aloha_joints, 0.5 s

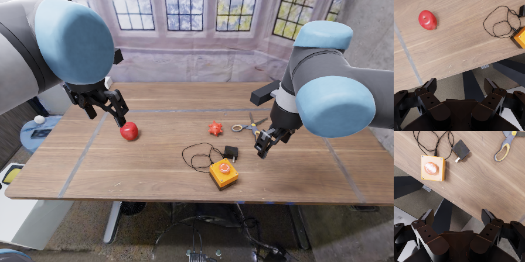R joints -192 -110 125 -105 -90 -47, 355 -190 224, 0 0 -100, 57 -82 0, 85. L joints -201 -108 112 -94 -90 -1, 384 248 307, 0 0 -100, -34 -94 0, 85. Camera 41 8 630, 68 2 -73, 1 -100 -2
[-3.499, -1.884, 1.958, -1.645, -1.572, -0.013, 1.00, -3.357, -1.920, 2.187, -1.839, -1.570, -0.826, 1.00]

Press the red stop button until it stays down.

done
